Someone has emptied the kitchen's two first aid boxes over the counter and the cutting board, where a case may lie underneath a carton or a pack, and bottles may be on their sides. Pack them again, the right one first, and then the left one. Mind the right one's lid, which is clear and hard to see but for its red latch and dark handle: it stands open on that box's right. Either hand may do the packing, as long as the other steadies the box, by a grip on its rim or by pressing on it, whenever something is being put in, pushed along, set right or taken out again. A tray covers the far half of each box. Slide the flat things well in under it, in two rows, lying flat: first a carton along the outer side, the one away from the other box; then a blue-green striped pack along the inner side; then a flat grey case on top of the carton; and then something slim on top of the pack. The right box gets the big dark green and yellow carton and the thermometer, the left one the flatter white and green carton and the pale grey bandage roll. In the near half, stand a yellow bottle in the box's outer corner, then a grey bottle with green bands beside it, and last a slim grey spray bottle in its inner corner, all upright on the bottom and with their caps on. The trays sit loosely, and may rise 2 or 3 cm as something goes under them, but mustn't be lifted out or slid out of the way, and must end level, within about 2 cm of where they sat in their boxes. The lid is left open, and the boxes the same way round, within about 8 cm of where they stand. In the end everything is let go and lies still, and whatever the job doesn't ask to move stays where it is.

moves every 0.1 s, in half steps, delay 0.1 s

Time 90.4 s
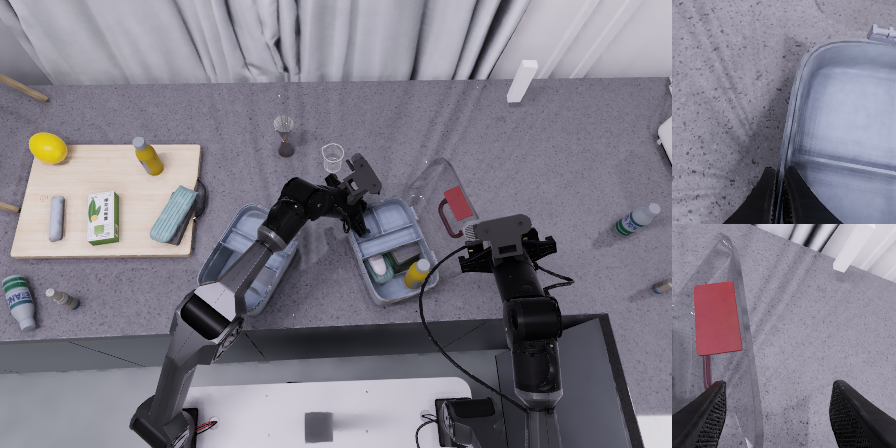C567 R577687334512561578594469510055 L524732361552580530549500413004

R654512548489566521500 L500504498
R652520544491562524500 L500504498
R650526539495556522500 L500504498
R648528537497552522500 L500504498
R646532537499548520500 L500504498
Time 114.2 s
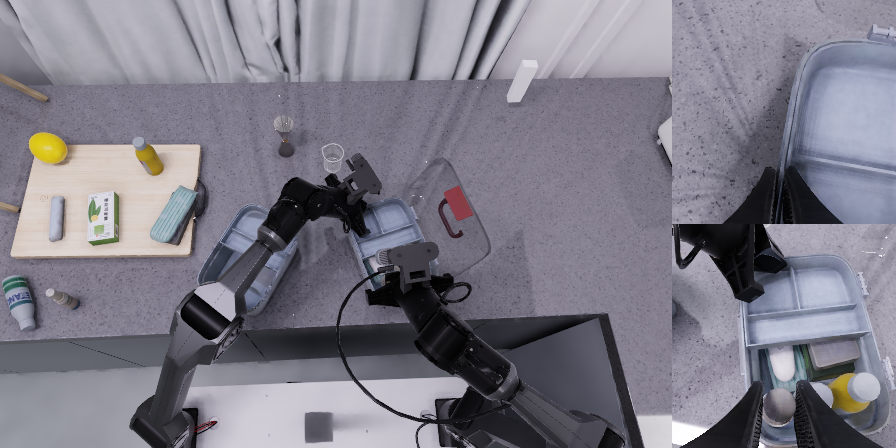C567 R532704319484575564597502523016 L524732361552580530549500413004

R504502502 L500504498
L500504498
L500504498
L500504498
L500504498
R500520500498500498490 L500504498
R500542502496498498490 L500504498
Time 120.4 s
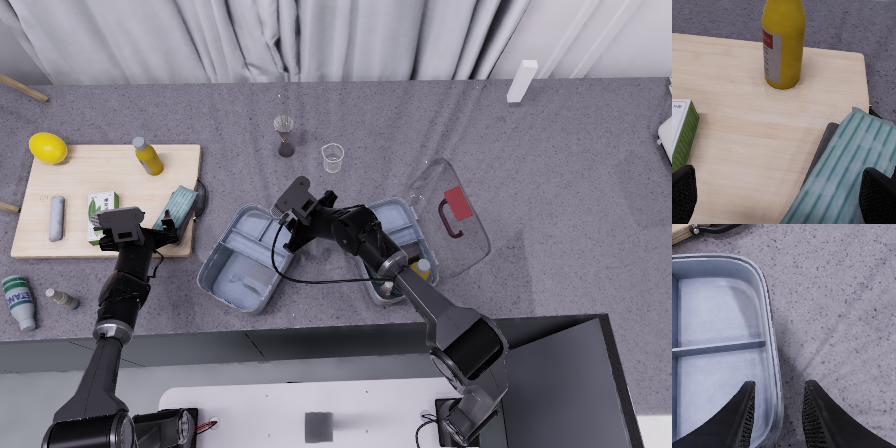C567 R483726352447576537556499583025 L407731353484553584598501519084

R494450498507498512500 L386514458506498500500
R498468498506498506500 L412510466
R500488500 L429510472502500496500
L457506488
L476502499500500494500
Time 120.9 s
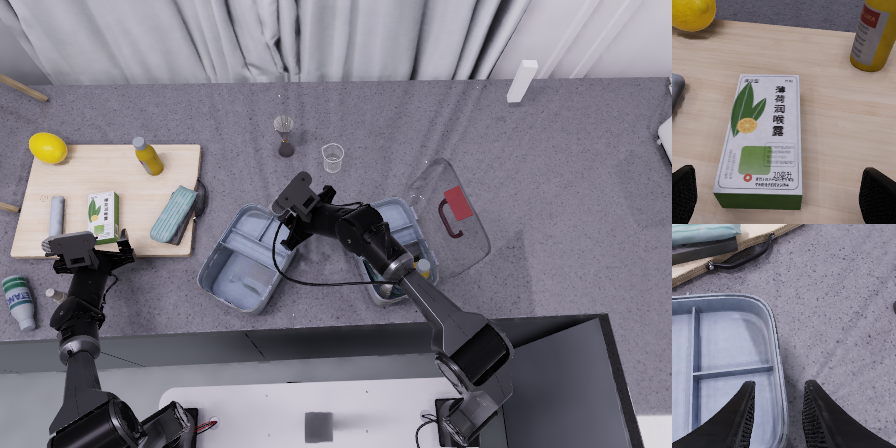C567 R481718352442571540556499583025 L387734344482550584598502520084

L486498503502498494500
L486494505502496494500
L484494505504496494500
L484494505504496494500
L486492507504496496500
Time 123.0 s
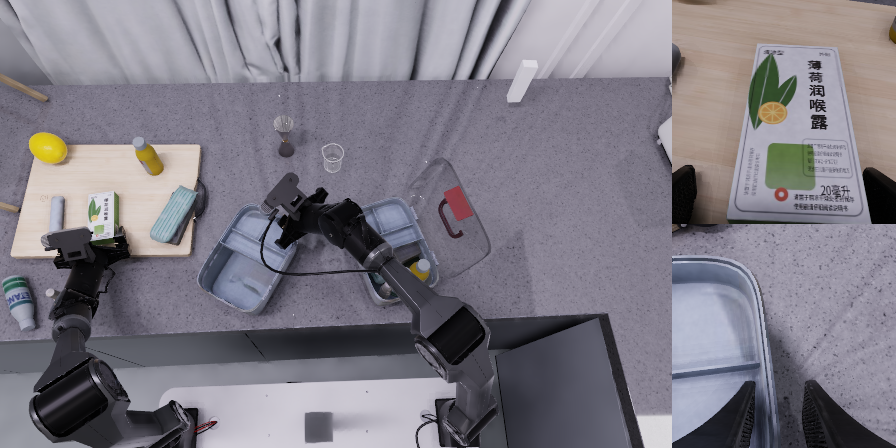C567 R479731355450579535556498583025 L381746351483553583598498521084

R500508490494500496475 L516492507504508502500
R501508488494500498490 L514494505502506502500
R502508490 L510496502
R502508492 L504496500
R502508492
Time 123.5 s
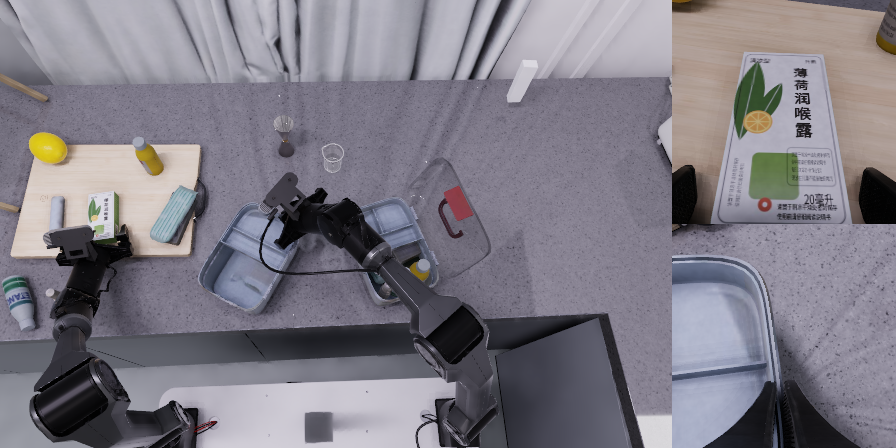C567 R479732355451580535556499583003 L383745352486552584598498518084

R502512492
R500516492
R502514492
R502514492
R502514494
R502514494
R502514492
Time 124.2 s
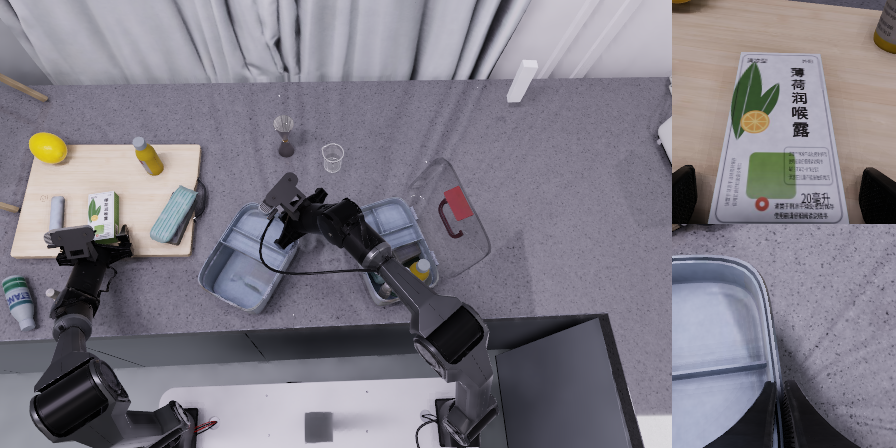C567 R479732355451580535556499583003 L383745352486552584598499517084

R502514494
R502514494
R502512494
R502512496
R502512496
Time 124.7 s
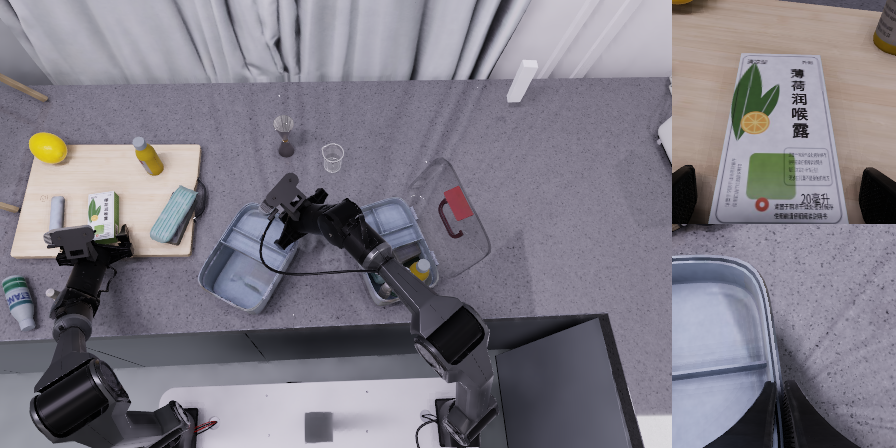C567 R479732355451580535557499582003 L383745352486552584598499517084

R502512496
R502512496 L500500500500500500460
R502510498 L500500500500500500460
R502510498 L500500500500500500460
R502510496 L500502500500500500460
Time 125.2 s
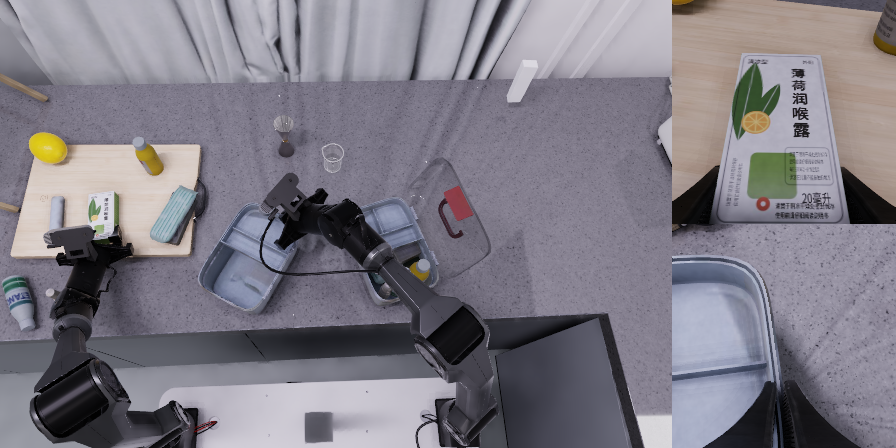C567 R479732355450580535557499582003 L383745352486552584598499517054

R502510496 L500502500500500500460
R502510496 L500500500500500500460
R502510498 L504470498500498502490
R502510498 L506442496502496504490
R502510498 L529408487503488514490
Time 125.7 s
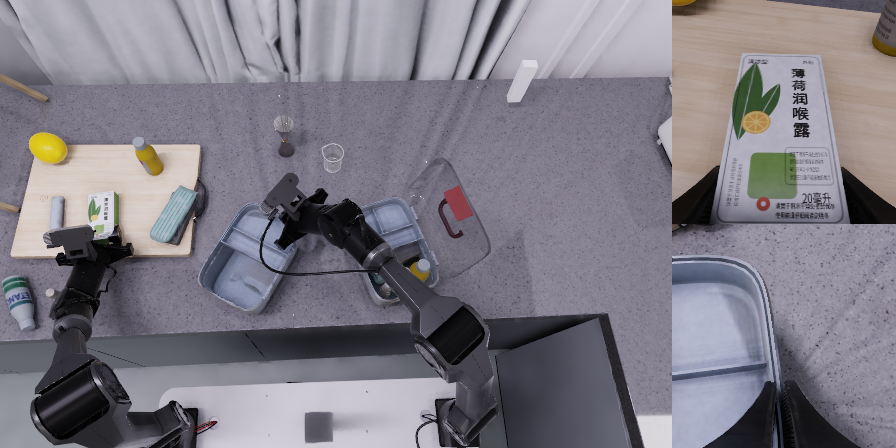C567 R479732355450580535557499582003 L384743351485552584598499518054

R502510496 L549390478503480524490
R502510496 L574398464499478524490
R502510498 L585416450493480518490
R502510498 L595442435482490505490
R502510498 L606464425470502499490
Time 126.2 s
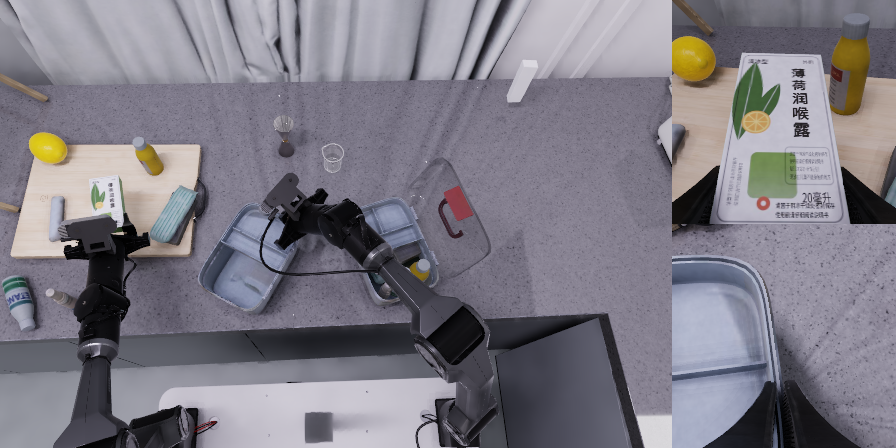C567 R479732355450580535557499582003 L398719347471545584596512526054

R500510496 L624478418458522494490
R500510496 L636480417452538492490
R502510496 L642490413448556495490
R502510498 L645498409446568497490
R502510498 L634508412446572499490
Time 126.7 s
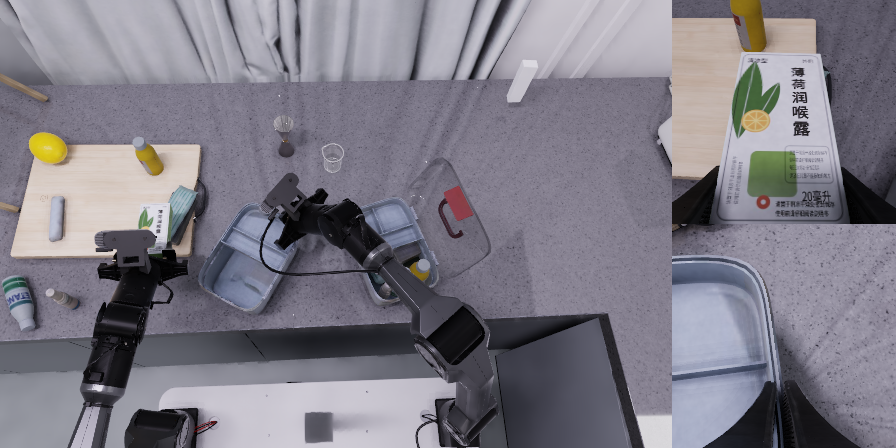C567 R479732355450580535557499582003 L426712329492568573600507504053

R502510498 L622516418448572501490
R502510498 L591520434458560502490
R502508498 L568526451464548502490
R502510496 L539526478474528505490
R502510496 L520526495482514505490
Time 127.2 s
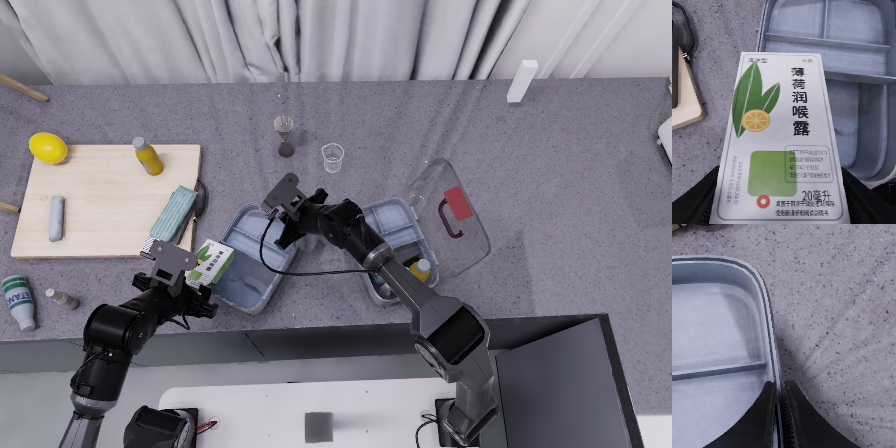C567 R479732355450579535557499582003 L447711313522584549592500460053

R500510496 L508524506488506505490
R502510498 L504522508490504506490
R502510498 L504522510490502504490
R502510498 L504524508490502504490
R502510498 L502520506492502504490
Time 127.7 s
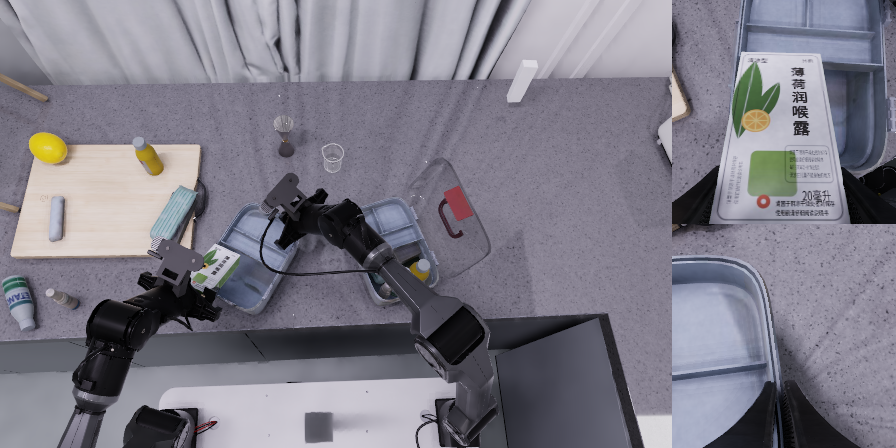C567 R479732355450579535557499582003 L448712313522586547591500458053

R502510498 L502512504
R502510498 L500506502
R500510496
R500510496
R502510498
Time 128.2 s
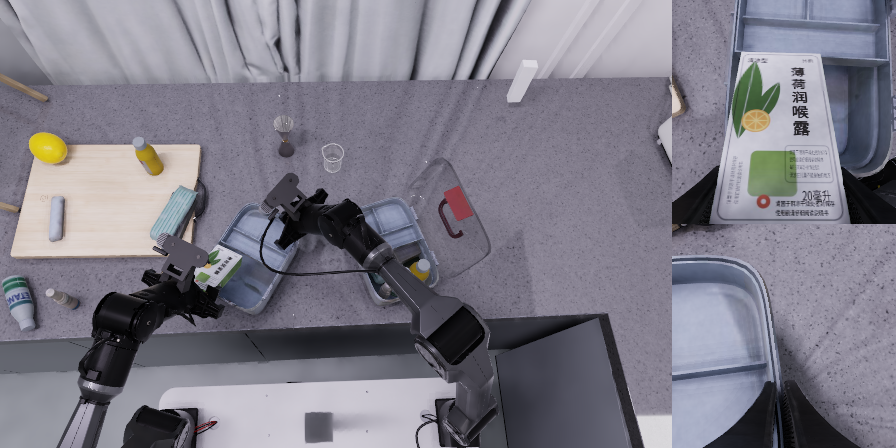C567 R479732355450579535557499582003 L448714314521587544591499458053

R502510498
R502510498 L504520508494502504490
R502510498 L505542516486504507490
R500510496 L511560525482506509490
R500510496 L513566531482506509490
R502510498 L516566537490502506490
R502510498 L520566539
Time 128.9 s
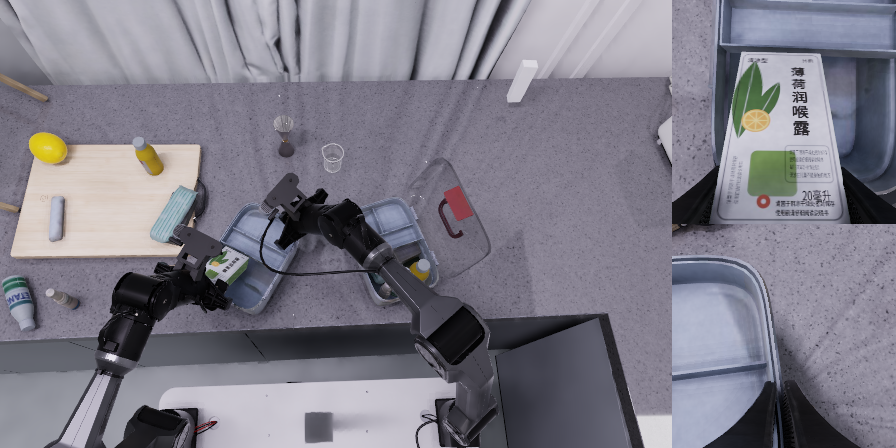C567 R479732355450579535557499582003 L451723318519592534589498455053

R502510498 L526560541508494500490
R502510498 L534556552516490495490
R502510498 L534548548522484491490
R502510498 L534542546525482489490
R500510496 L530532542527480487490
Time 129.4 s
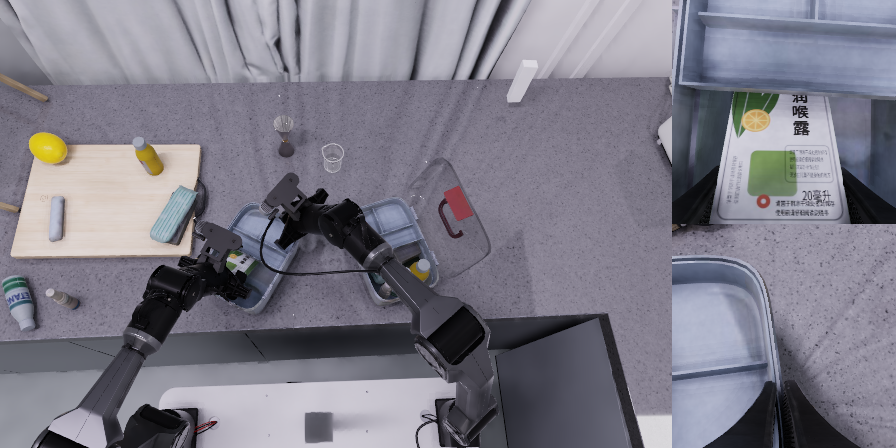C567 R479732355450579535557499582003 L457735326519590539591499459053

R500510496 L524522537527480487490
R502510498 L515512531526488493490
R502510498 L509506528526496497490
R502510498 L505502524528504503490
R502510498 L505500522528510505490
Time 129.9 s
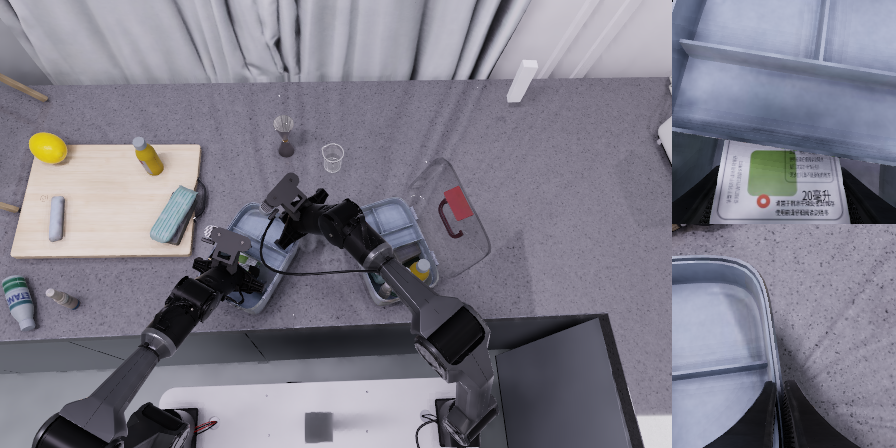C567 R479732355450579535557499582003 L461741332518583553595500467053

R502510498 L503496516522508505490
R500510496 L502494510514506503490
R500510496 L500492504510504500490
R502510498 L500492502508502500490
R502510498 L500490502506502500490
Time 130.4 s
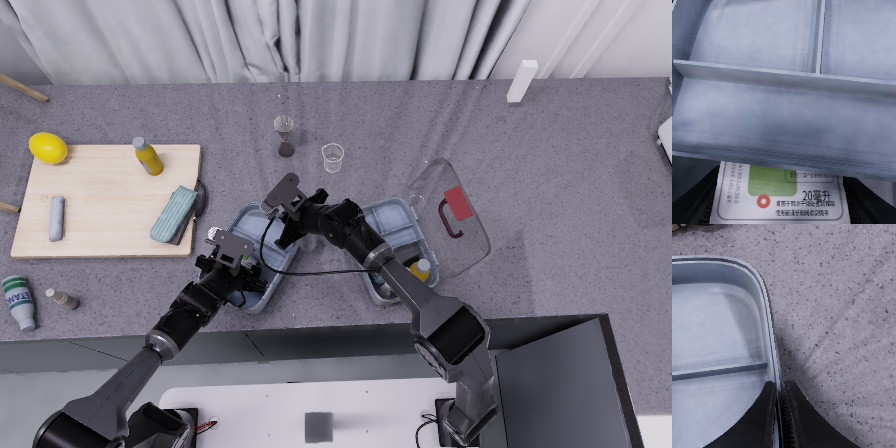C567 R479732355450579535557499582003 L462742334518579559593505465053

R502508498 L500490502506502500490
R500510496 L500492502506502500490
R500510496 L500492502
R502510498 L500492500
R502510498 L500492500
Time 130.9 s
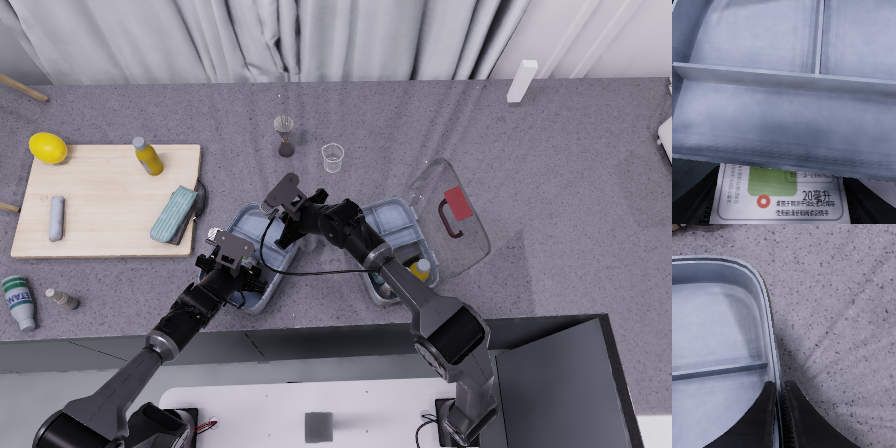C567 R479732355450579535557499582003 L461742335518578560593506464053

R502510498 L500492500
R502510498 L500496500
R500510496
R500510496
R502510498
R502510498
R502508498 L500500500500500500514
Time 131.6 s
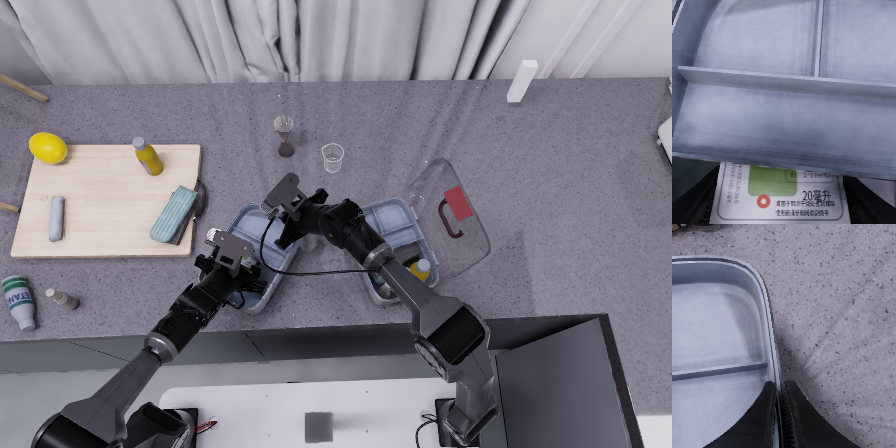C567 R479732355450579535557499582003 L461741335519577561593506464053

R502510498 L500500500500500500509
R500510498 L500500500500500500507
R500510498
R502508498
R502508498
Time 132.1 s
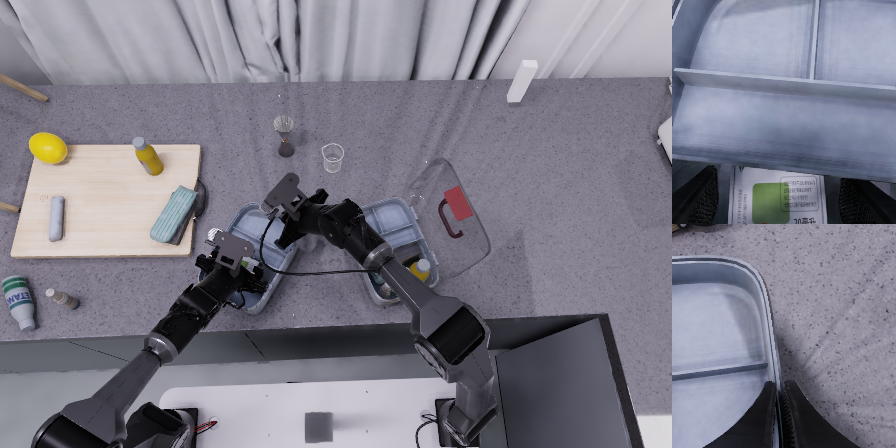C567 R479732355450579535557500582003 L462741335519577561593506464062

R502508498 L498500492488492497460
R500508498 L501498486478484493460
R502508498 L503496476468476490474
R502508498 L505498470463472488494
R502506498 L508504464458472492500
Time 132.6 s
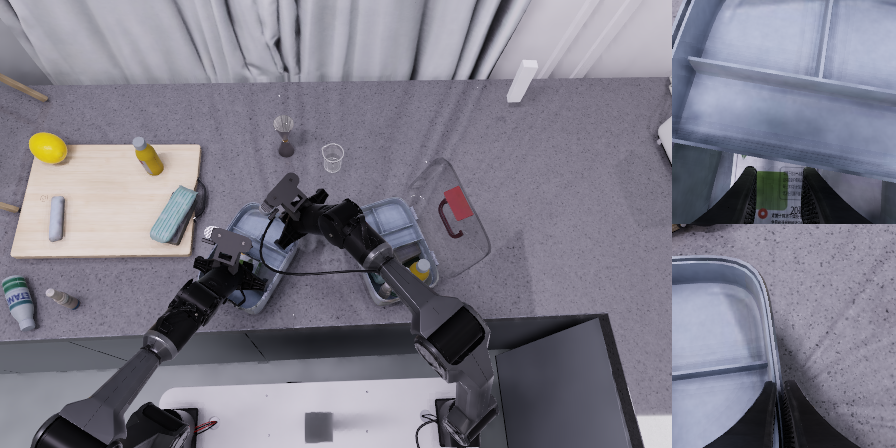C567 R479732355450579535557500582003 L461739333517581556596500471023

R500506498 L508510460454474494500
R500506498 L508514458452474500500
R502506498 L508516454452476504500
R502506498 L508520456452478508500
R502506498 L506522456451480510500
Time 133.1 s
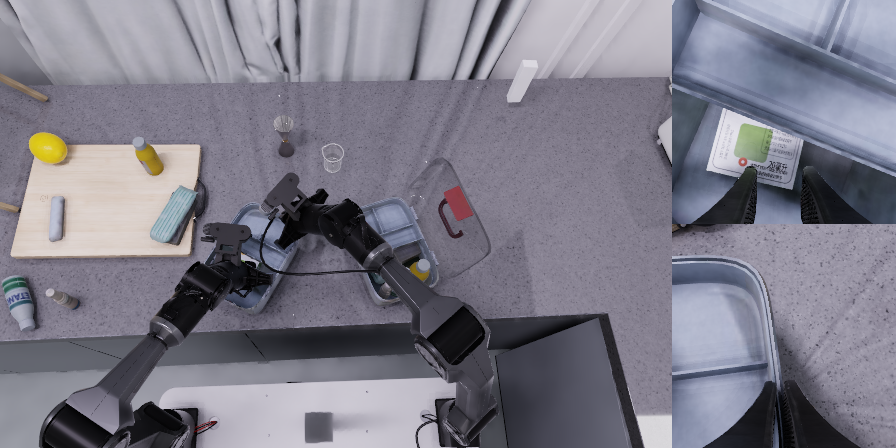C567 R479732355450579535557500582003 L463738328511593536599492490023

R502506498 L504526460455484510500
R502508498 L502530464459486512500
R500506498 L499524470469492511500
R500506498 L499518474478496507500
R502506498 L497512478484498505500
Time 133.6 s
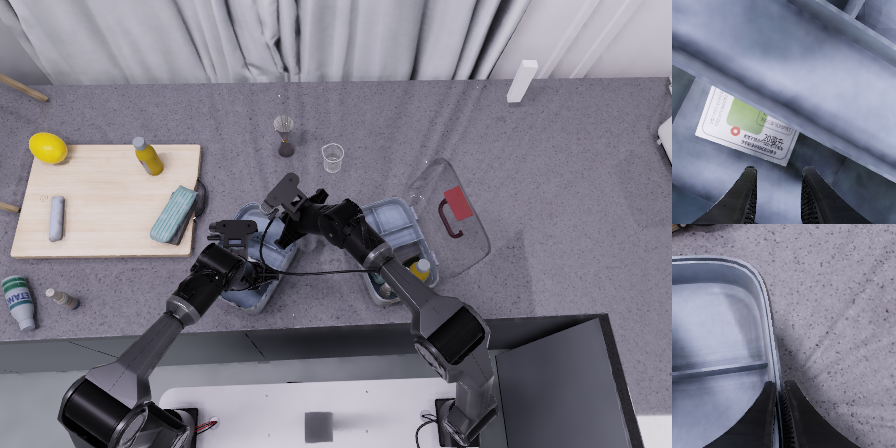C567 R479732355450579535557500582003 L464741325504598518600495501023

R502506498 L497510478486498503500
R502506498 L497512480488498505500
R502506498 L495512480488500505500
R500506498 L497508482490500504500
R500508498 L499506488494500502500
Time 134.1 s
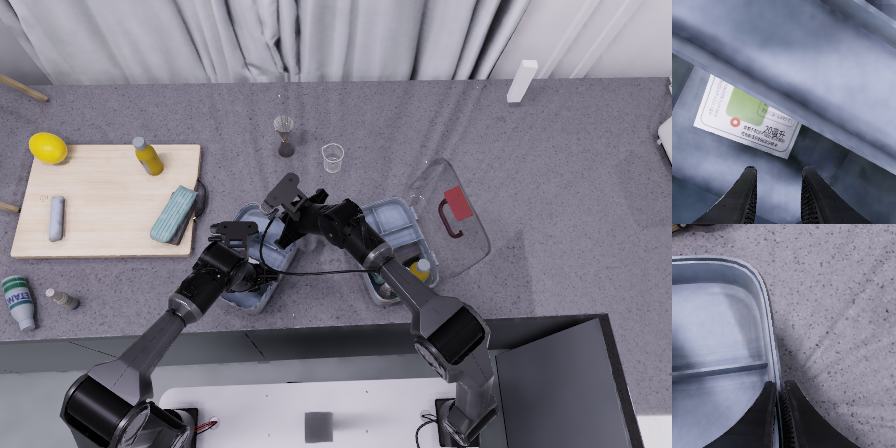C567 R479732355450579535557500582003 L463742323503599514600497502023

R502506498 L500502494
R502506498
R502506498
R500506498
R500506498
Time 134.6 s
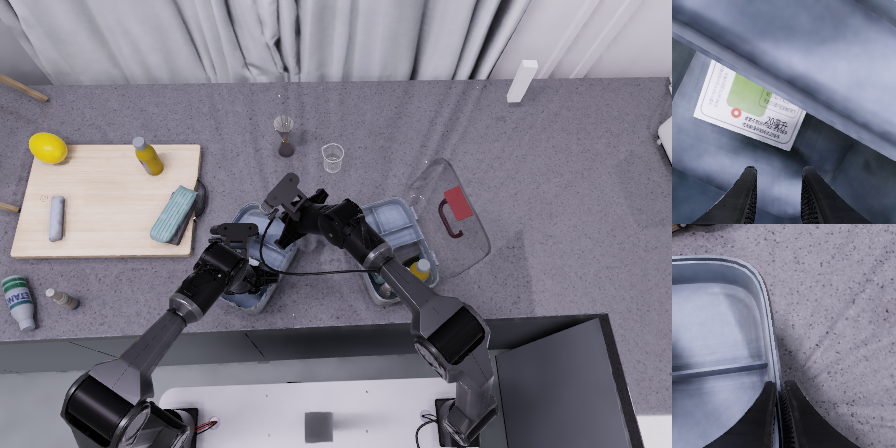C567 R479732355450579535557500582003 L463743322503599512600497502023

R502506498 L502504500496500500500
R502506498 L504506502492502500500
R502506498 L504514504490504502500
R502508498 L502520504490506504500
R502506498 L494520508492504504500
R500506498 L490516507496502504500
